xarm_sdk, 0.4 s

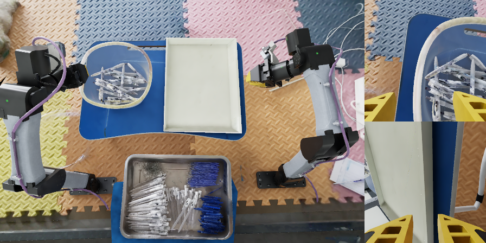R 338 -242 53, 4 74 -67, -5 -67 -74, 18. L 351 337 147, 64 -10 -76, 5 -98 17, 49. Camera -1 -11 833, 25 2 -97, -3 -100 -3
right.set_servo_cartesian([337.8, -242.4, 53.4, -132.1, 0.7, -3.6])
right.set_gripper_position(168)
left.set_servo_cartesian([351.2, 336.7, 147.1, 167.3, -38.5, 10.9])
left.set_gripper_position(449)

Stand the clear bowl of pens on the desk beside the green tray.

right.set_servo_cartesian([322.8, -256.2, 70.7, -131.2, 1.1, -1.4])
right.set_gripper_position(165)
left.set_servo_cartesian([334.9, 348.6, 152.9, 168.4, -36.0, 10.2])
left.set_gripper_position(458)
